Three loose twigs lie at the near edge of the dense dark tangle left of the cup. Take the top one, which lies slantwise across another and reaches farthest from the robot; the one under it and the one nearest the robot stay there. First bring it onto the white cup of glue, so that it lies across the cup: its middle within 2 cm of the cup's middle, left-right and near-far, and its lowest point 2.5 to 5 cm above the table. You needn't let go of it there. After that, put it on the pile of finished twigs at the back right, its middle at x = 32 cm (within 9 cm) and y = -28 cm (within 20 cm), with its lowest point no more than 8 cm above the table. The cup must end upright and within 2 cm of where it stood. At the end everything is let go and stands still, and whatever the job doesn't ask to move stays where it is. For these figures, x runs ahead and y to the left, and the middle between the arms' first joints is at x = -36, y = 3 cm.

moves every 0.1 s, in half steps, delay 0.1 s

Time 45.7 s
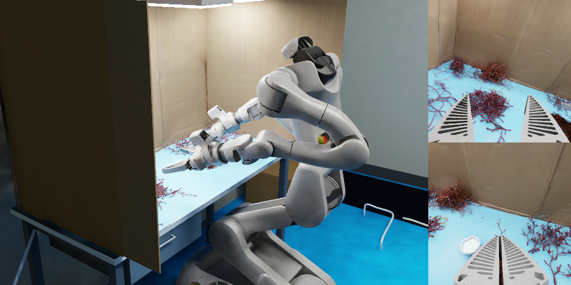C520 R469685746418555515517500598001e606666698 L458664649424535555546469583118e599625564

R494496571499524502500
R494496571499524502500
R494496576500526500500
R495498570500526500500
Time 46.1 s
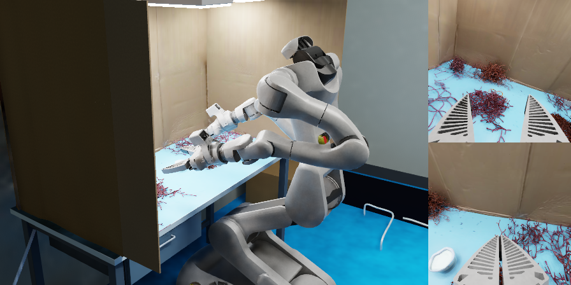C520 R469685761421554529534500594001e599666694 L458664649424535555546469583118e599625564

R496498572500526500500
R496500572500526500500
R493498569500524500500
R492510559501518503500
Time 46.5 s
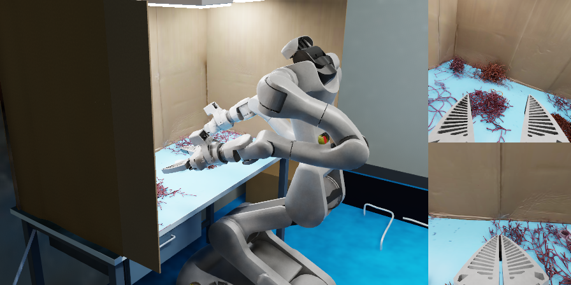C520 R469687775428555542550499586001e590665691 L458664649424535555546469583118e599625564

R492520550501512503500
R497526541500510500500
R499520533500508500500
R498510526
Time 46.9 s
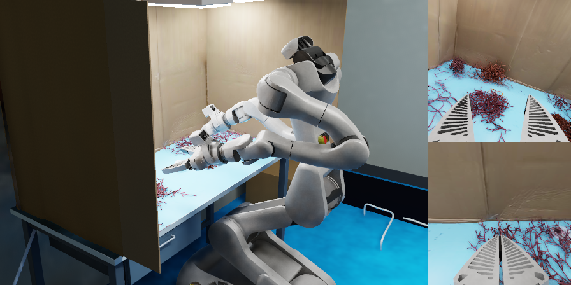C520 R468691784432555548557500582001e586664690 L458664649424535555546469583118e599625564

R499510515
R497512505
R499514502
R502514501
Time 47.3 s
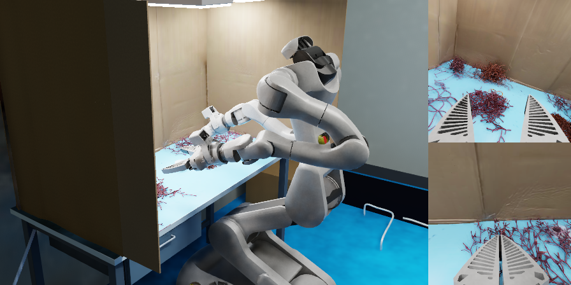C520 R467694786432554549558500581001e586664690 L458664649424535555546469583118e599625564

R502510501
R501510503
R501510503
R500510500
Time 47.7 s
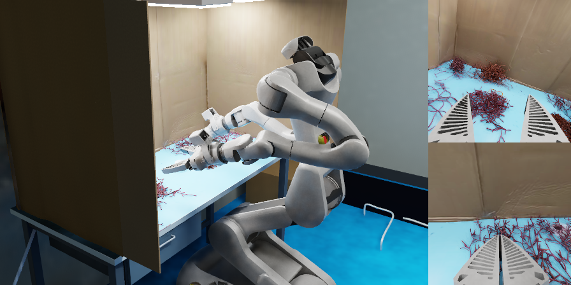C520 R467696786432554549558500581001e586664690 L458664649424535555546469583118e599625564

R500510500
R500506500
hold
hold
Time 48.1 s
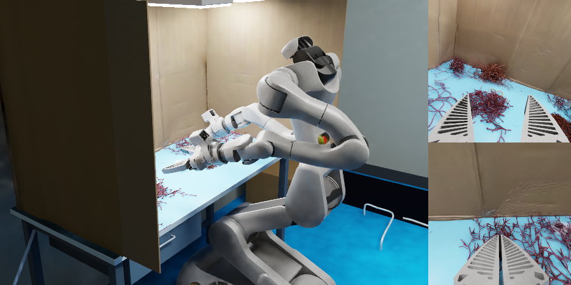C520 R467697786432555549558500581001e587664690 L458664649424535555546469583118e599625564

hold
R500500500503502499520
R500500500503502499520
R498500495500500500515
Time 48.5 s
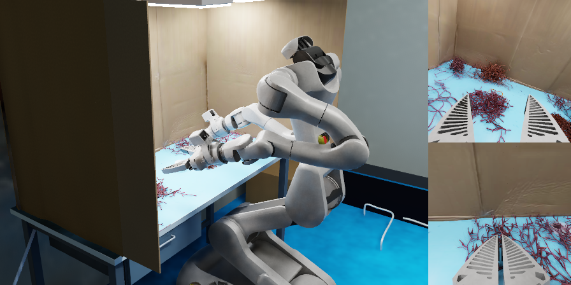C520 R468697787433554550559499581012e587664689 L458664649424535555546469583118e599625564

hold
hold
hold
hold
R502496496500500500516
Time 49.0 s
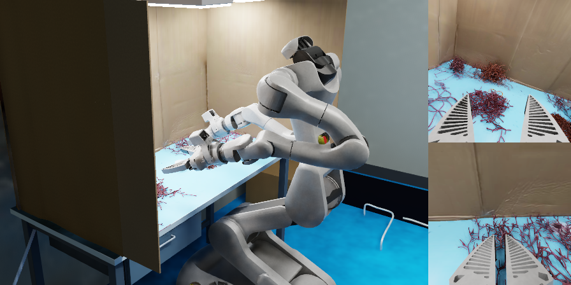C520 R468697787432554550559499581020e587664689 L458664649424535555546469583118e599625564

R505490496500500500516
R515470490500500500522
R522452484500500500515
R530434477500500500510
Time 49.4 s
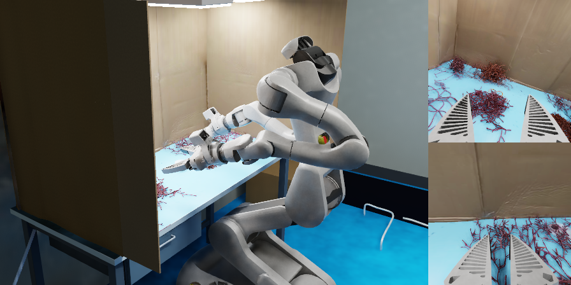C520 R470693785432554550559500581044e587664689 L458664649424535555546469583118e599625564

R536426474
R524454485
R511486497
hold
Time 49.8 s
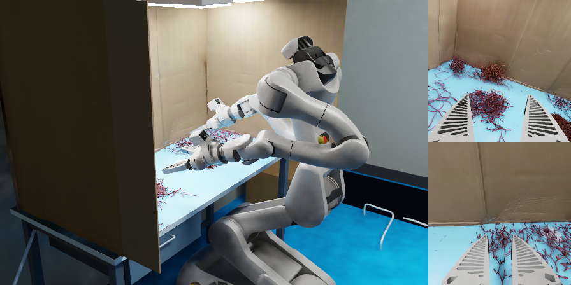C520 R474682781432554550559500581050e588664688 L458664649424535555546469583118e599625564

hold
hold
hold
hold
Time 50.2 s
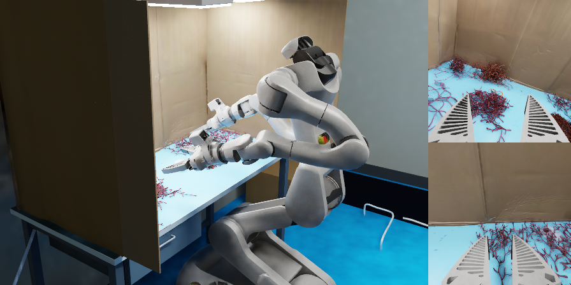C520 R475682781432554550559500581050e588664688 L458664649424535555546469583118e599625564

hold
hold
hold
hold
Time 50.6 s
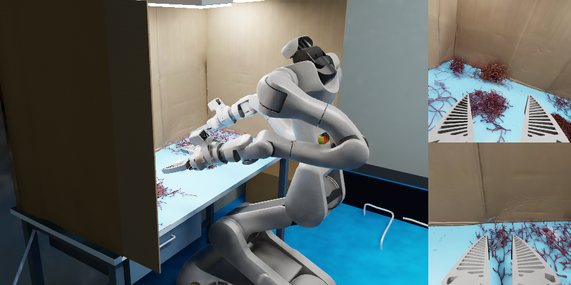C520 R475682781432554550559500581050e588664688 L458664649424535555546469583118e599625564

hold
hold
hold
hold
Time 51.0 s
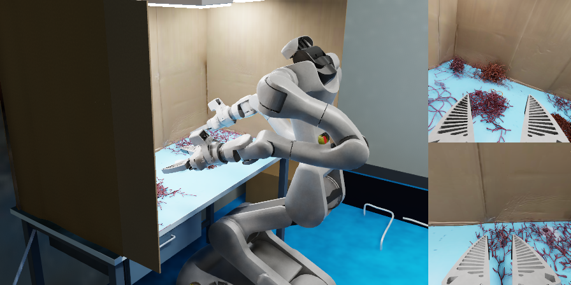C520 R475682781432554550559500581050e588664688 L458664649424535555546469583118e599625564

done
